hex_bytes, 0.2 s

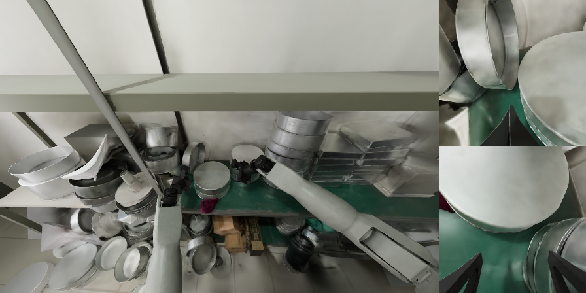R 96 577 492, -54 77 35, 25 -25 94, 72. L -198 578 482, 13 42 90, 95 21 -23, 0. Base. Camera 730, -1 60 80, 100 1 0

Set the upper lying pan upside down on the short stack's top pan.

7F980B8448327F27E43457DD8378107D281C7B1FFF800800800
